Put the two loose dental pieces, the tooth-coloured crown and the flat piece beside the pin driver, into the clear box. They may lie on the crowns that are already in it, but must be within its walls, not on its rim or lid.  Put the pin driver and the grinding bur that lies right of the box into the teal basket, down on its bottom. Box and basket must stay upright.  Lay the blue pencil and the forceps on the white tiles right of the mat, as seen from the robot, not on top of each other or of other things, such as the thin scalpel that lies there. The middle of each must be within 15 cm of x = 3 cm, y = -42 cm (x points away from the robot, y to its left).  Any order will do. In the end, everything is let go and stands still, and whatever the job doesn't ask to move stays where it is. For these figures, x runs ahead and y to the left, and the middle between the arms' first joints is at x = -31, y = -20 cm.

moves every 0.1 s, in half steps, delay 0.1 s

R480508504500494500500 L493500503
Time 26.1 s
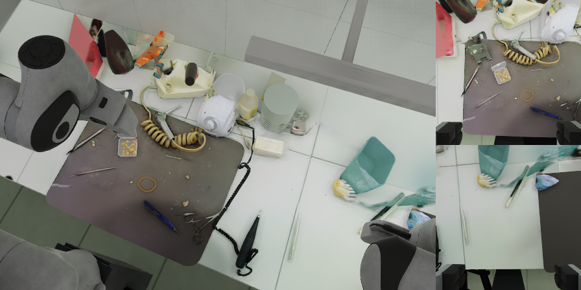C569 R591704266500600499592500461079e546617160 L432699335501600504594500465079e389617224

R463516509500490500500 L484498504
R437528515500484500460 L469498508
R419540518500478500460 L455496512
R407548520501476502466 L445496514
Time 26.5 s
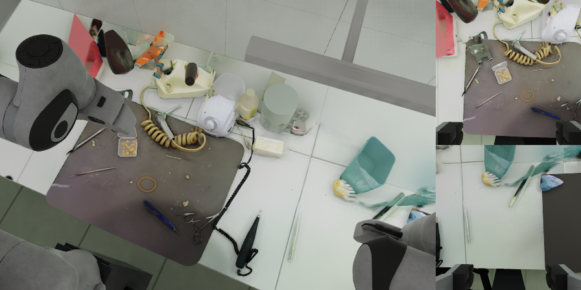C569 R587706267501600499594499466054e547617160 L431699336502600504594500466078e389618224

R404550519501476502487 L442494512
R407552520501478502508 L442494512
R408552522501478502500 L444494510
R408552522501478502500 L444494510
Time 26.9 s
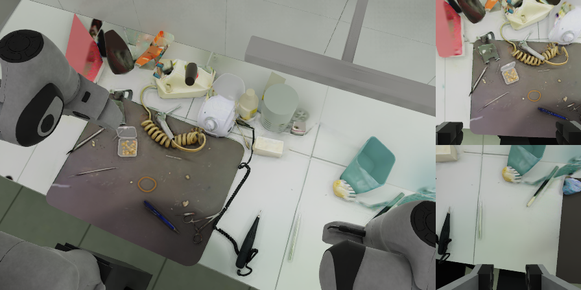C569 R572712270501600500598499480028e550617161 L422698338502600504594500466078e389618224

R408554522501478502500 L444494510
R408554522499480503500 L444494510
R408554522499480503500 L445496509
R408554522499480503500 L445496509
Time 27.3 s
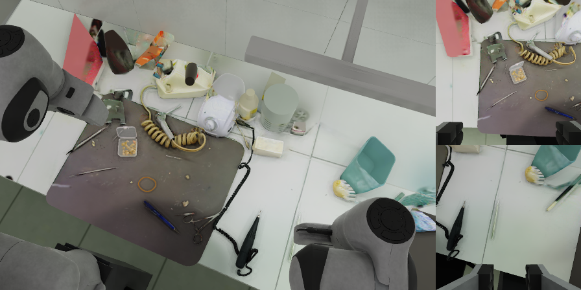C569 R560716273501600500600499491028e552615164 L416698340502600505594500466078e389618223

R406554523499480503500 L445496509
R406554523498480501500 L448496510
R405554526498480501500 L448496510
R404552528497480503500 L450496509
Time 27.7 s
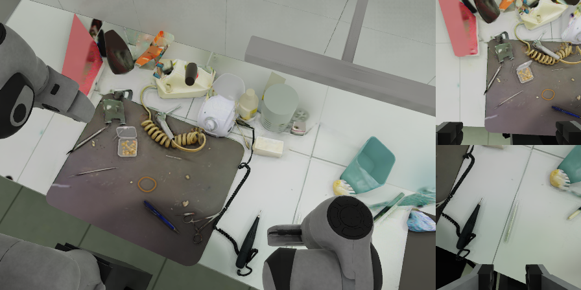C569 R548723275501600501600499503028e553613171 L409697341502600505594500466078e389618223

R402552529497480503500 L451498511
R402552531497480503500 L451498511
R402554529497480503500 L451500513
R400554530497480503500 L453500512
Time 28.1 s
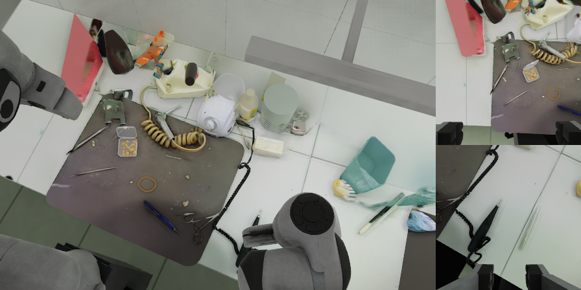C569 R533729278501600501599498517028e553611182 L402696343503600506594500466078e389618223

R400554530497480503500 L453502512
R400554530496480501500 L456502514
R402554531496480501500 L458502513
R402554531498480501500 L458502513
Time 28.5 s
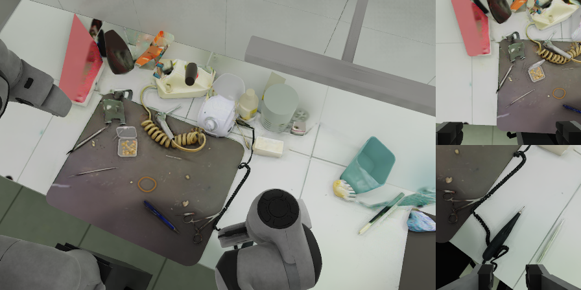C569 R522734281500600501596499527028e551611193 L397696344503600506594500466078e390618224

R402556531498480501500 L460502512
R402556529498478501500 L461502511
R402558529496478501500 L461502511
R400558530496478501500 L463502511
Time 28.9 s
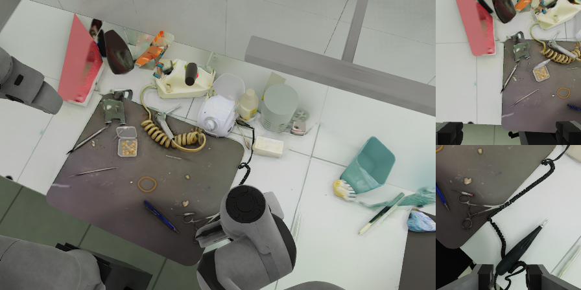C569 R509739284501600501592499538028e549612205 L393695345503600506594500466078e390617225

R400558530496480501500 L464502508
R398558530499480503500 L466502507
R398558530499480503500 L467502509
R399558528499478503500 L469502508
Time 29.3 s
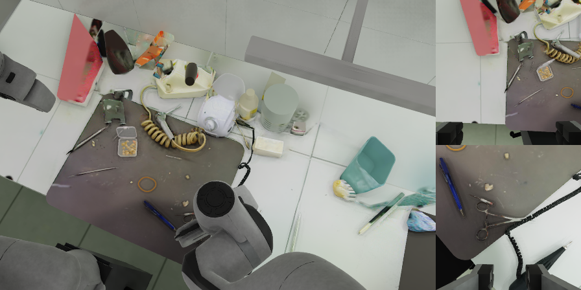C569 R496745287501600501587499549028e547615218 L389695346503600506594500466078e390617226

R400558530499478503500 L471502508
R401558532499478503500 L473504507
R403560533498480501500 L474504506
R405562532498480501500 L476504505
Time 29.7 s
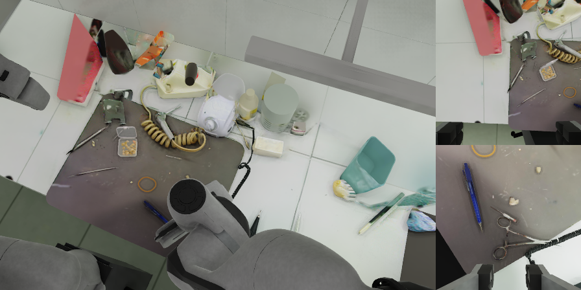C569 R482751289500600501580500560028e543621228 L386695347503600506594500466078e390616227

R407564531498480501500 L478504505
R432550525497486499500 L482504503
R439550525499488498500 L484504502
R448546525499488496500 L486504502
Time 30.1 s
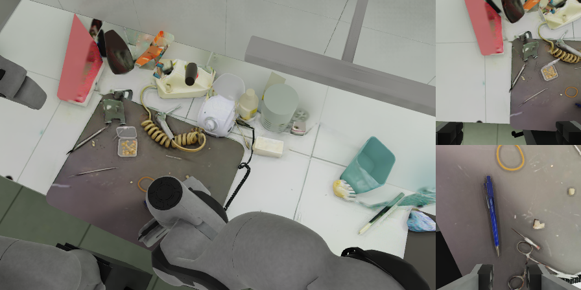C569 R470757292498600500574501567028e538628237 L385695348503600506594500466078e390616228

R451542524500488496500 L486504502
R463536519500490496500 L486504503
R468536517500492496500 L486504503
R476536514500492496500 L488504503
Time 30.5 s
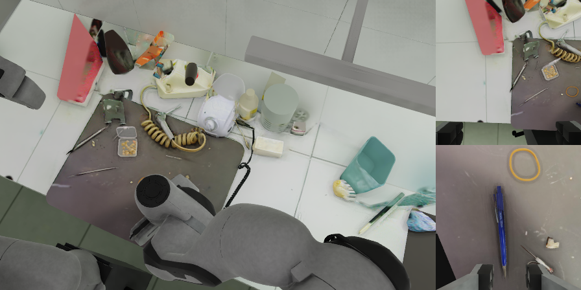C569 R464761294498600500570501571028e535632242 L384695348502600505594500466078e390616228

R479534513500494496500 L492502501
R481532512500494496500
R483530511
R486528512
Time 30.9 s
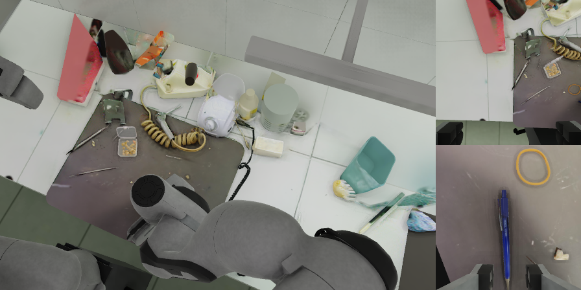C569 R461765294499600500568501573028e533635244 L382695348501600504594500465078e390615229

R486528512501496497500
R487526512
R489522509
R490518508
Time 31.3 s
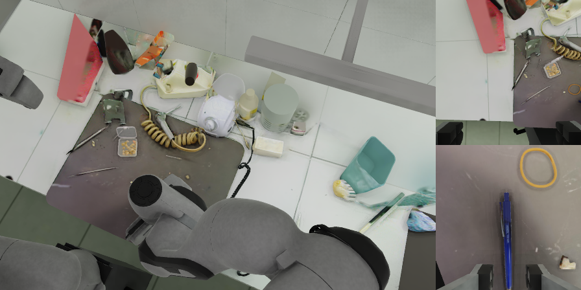C569 R460767295499600500568501574028e531637246 L382695348501600504594500465078e390615230

R492514507
R495510509
R497510508
R497510508
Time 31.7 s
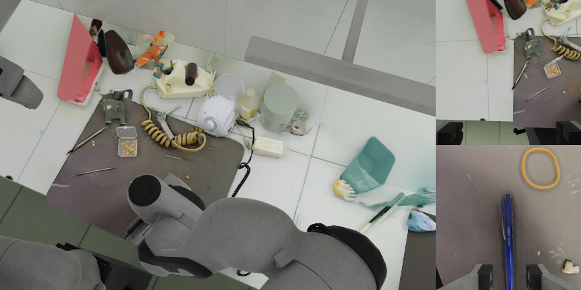C569 R459768295499600500567501574028e531638246 L382695348501600504594500465078e390615230

R498510505
R497508503
R498504501
hold
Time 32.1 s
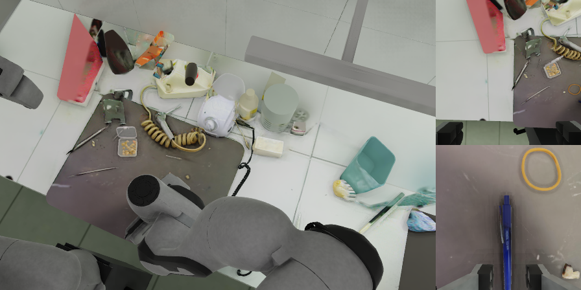C569 R459769296499600500566500575028e530639247 L382695348501600504594500465078e390615230

hold
hold
hold
hold
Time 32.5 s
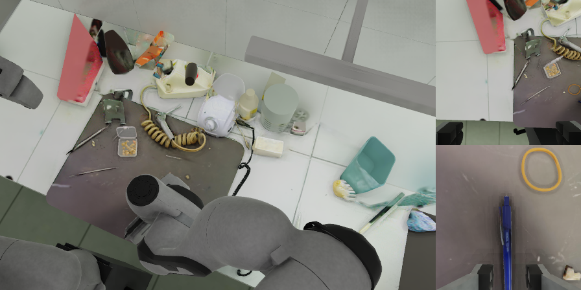C569 R459769296500600500567500574028e530640247 L382695348501600504594500465078e390615229

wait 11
R497510499
R496520500500498500500
R494528500
R492528501
R493532503
R491532506
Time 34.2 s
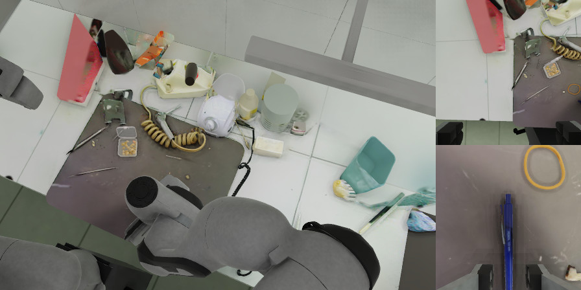C569 R459770295501600500566499575028e529640247 L382695348501600504594500465078e390616229

R492532507
R490530508
R490528508
R489526509
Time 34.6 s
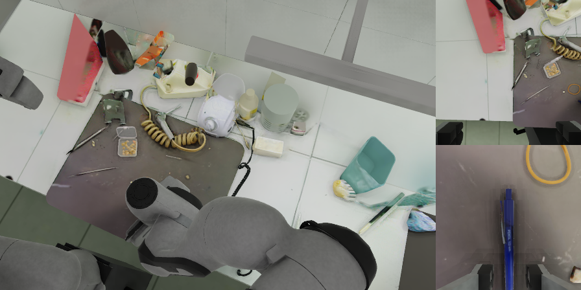C569 R459772295502600500566499575028e529641248 L382695348501600504594500465078e390616229

R489524509
R489522509
R489522509
R487522510
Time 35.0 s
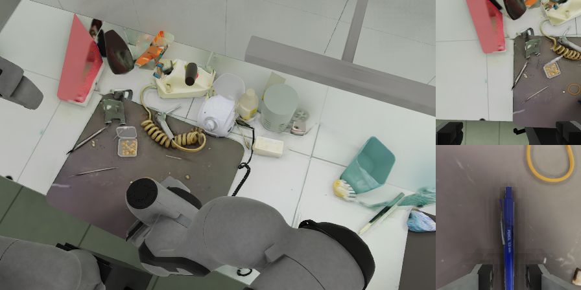C569 R459773295502600500566499575028e528642248 L382695348501600504594500465078e390616229

R487522510
R487522510
R489522509
R489522509
R490522508
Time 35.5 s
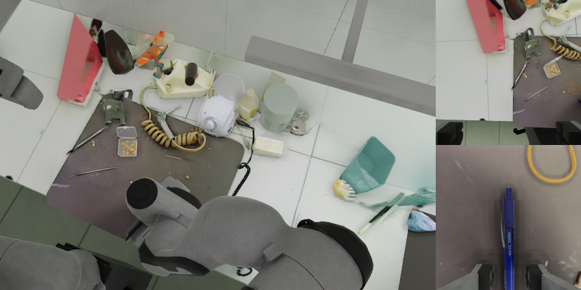C569 R459774295501600500566499575028e528642248 L382695348501600504594500465078e390616229

R493516505
R495510504
R500500500
hold
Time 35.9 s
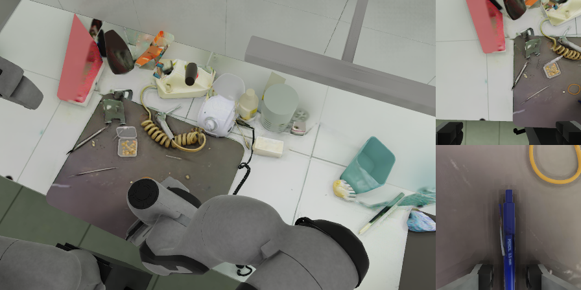C569 R458776296500600500566500575028e527644249 L382695348501600504594500465078e390616229

R502498499
R502496499
R503496497
R503494497
R505492496
R504490494
R507490495
R503488497
R501486497
R501486497
R501486497
R501486497500500500495
R501486497500500500495
R503488497500500500495
R503488497498500501495
R504492494498500501495
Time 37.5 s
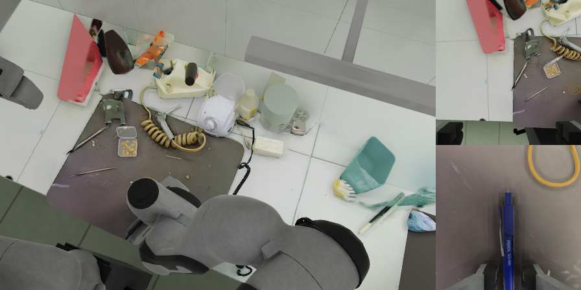C569 R458775296500600501566499575020e527644249 L382695348501600504594500465078e390616229

R503496492498500501495
R505498491
R506500493497500499495
R505500496497500499495
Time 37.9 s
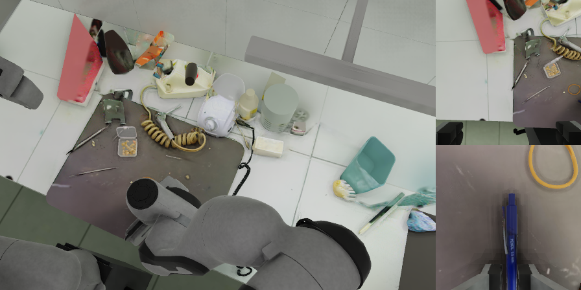C569 R458775296500600501566499575012e528643249 L382695348501600504594500465078e390616229

hold
R502500499498500501506
hold
hold
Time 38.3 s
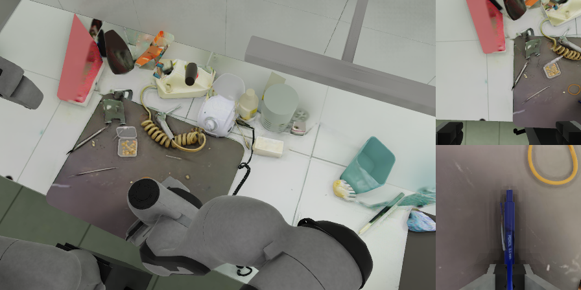C569 R458775295500600500567500575005e528643249 L382695348501600504594500465078e390616229

hold
R500500500500498500495
R500500500500498500495
hold
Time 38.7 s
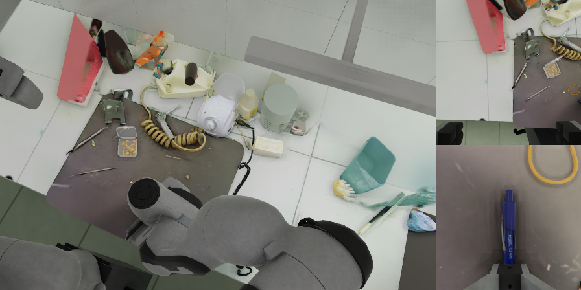C569 R458775295500600500567500575000e528643249 L382695348501600504594500465078e390616229

hold
hold
R501500502500500500508
hold
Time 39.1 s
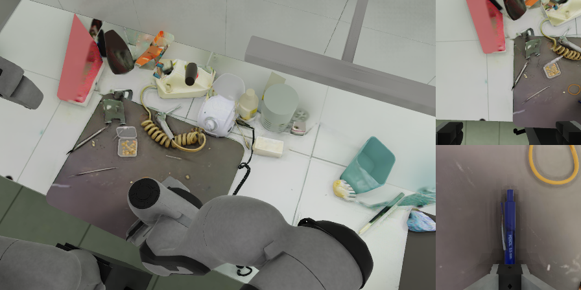C569 R458775295499600500566500575000e528643249 L382695348501600504594500465078e390616229

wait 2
R501490502499500498530
R501478502499500498530
R504470499500500500520
R505466496
R507476495
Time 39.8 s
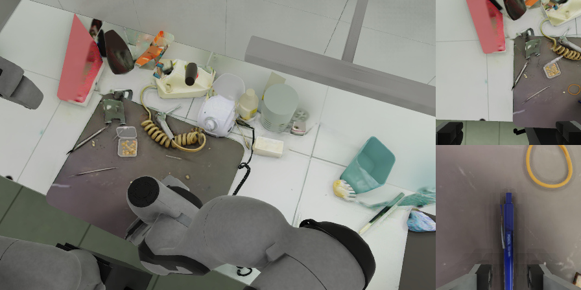C569 R458772296500600500566500575031e529641248 L382695348501600504594500465078e390616229

R506486493
R504494494
R502500495
R500500496
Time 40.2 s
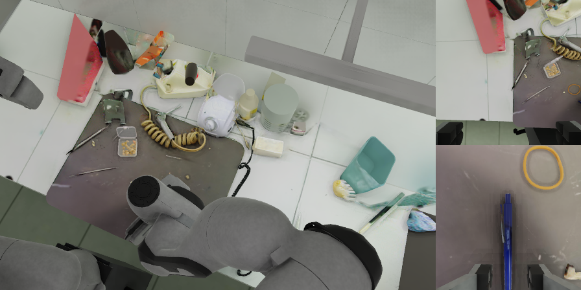C569 R459770295499600500566500575031e530639247 L382695348501600504594500465078e390616229

R501500497
hold
hold
hold
R496510501
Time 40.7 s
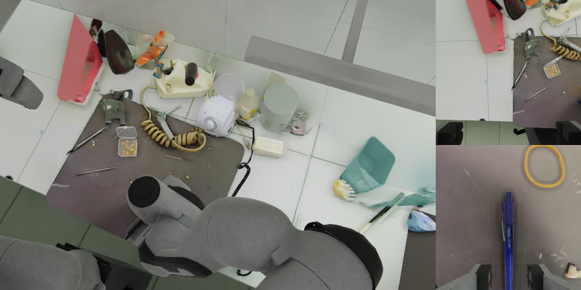C569 R459770295499600500566501575031e530639247 L382695348501600504594500465078e390616229

R493518503
R491524504500498500500
R490526506
R488530507
R488532507
R487532510
R486530512
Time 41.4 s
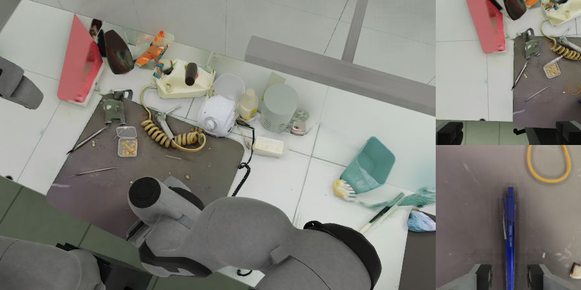C569 R460771294500600499566501575031e530640248 L382695348501600504594500465078e390616229

R484528515
R484526515
R485524517
R487524516
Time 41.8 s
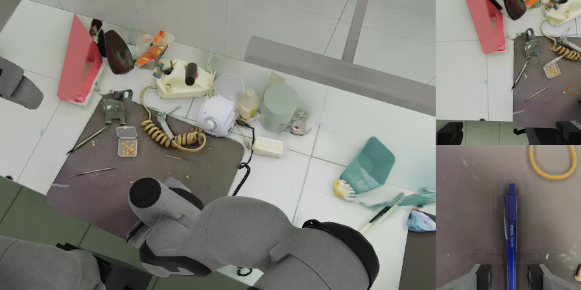C569 R460773294500600498566502575031e530641248 L382695348501600504594500465078e390616229

R487522516
R487522516
R487522516
R487522516
R486522514
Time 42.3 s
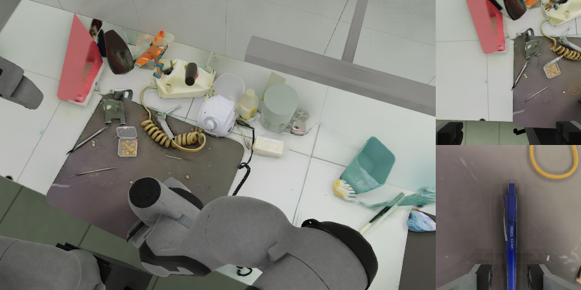C569 R459773294500600498566502575031e529642249 L382695348501600504594500465078e390616229

R489516511
R494510507
R497502503
hold
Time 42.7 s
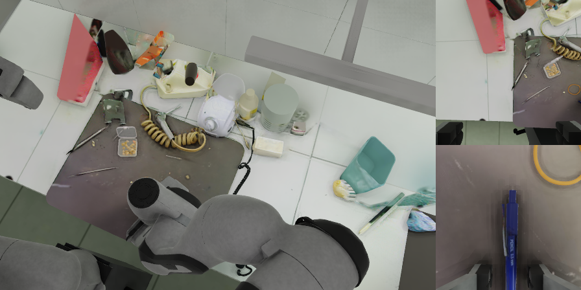C569 R458776296499600499565501576031e527644250 L382695348501600504594500465078e390616229

hold
R501496497
R501498497
R501498497
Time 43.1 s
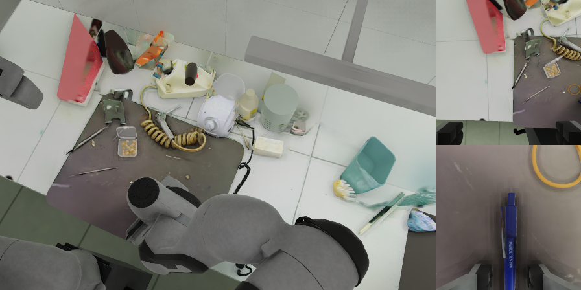C569 R458776296499600500565501576031e527644250 L382695348501600504594500465078e390616229

R501498497
R501498497
R501498497
R501498497
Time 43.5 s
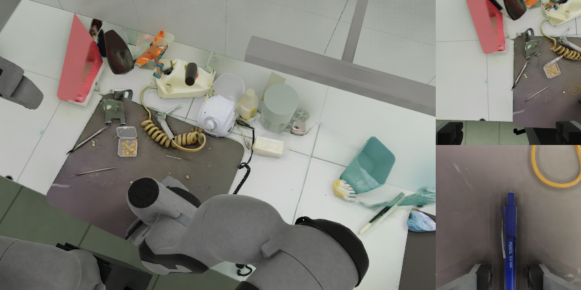C569 R458776296499600500566501576031e527644250 L382695348501600504594500465078e390616229

R503498497
R503498497
R503498497
R503498497
R503498497
R504498499
R502496499
R502496499
R502496499
R502496499
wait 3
R500498500500500500495
R500500500500500500495
R500500500500500500495
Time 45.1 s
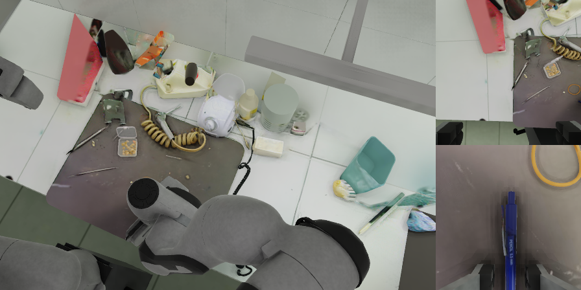C569 R458776296500600500565500576024e527644249 L382695348501600504594500465078e390616229

R500502500500500500495
R500502500500500500495
R500502500500500500495
R500500500500500500495
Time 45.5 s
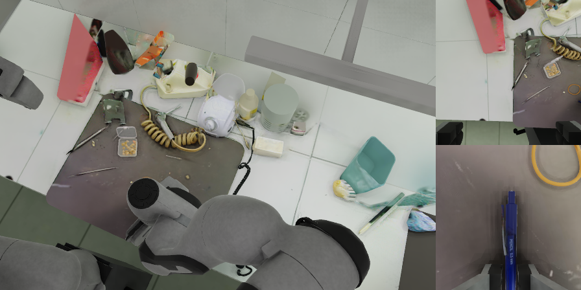C569 R458776296500600500565500576014e527644249 L382695348501600504594500465078e390616229

R500500500500500500495
hold
hold
hold
